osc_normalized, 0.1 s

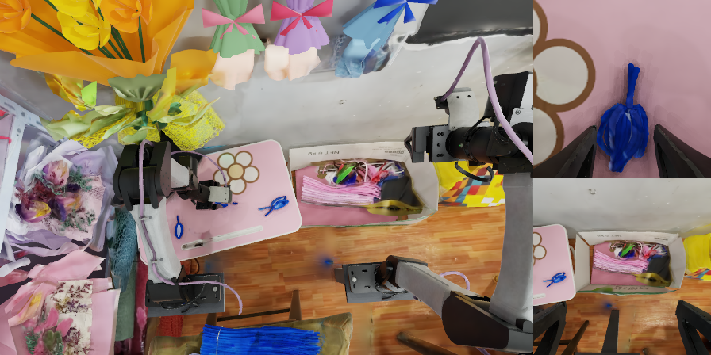R 281 -318 492, 46 0 -89, 2 -100 0, 90. L 291 205 31, -5 -45 -89, -99 10 0, 46. Camera 59 36 1029, 29 -1 -96, -6 -100 -1

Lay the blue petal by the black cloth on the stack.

[0.000, 0.000, 0.000, 0.000, 0.000, 0.000, -1.00, -0.014, 0.018, 0.065, 0.006, -0.005, 0.082, -0.04]
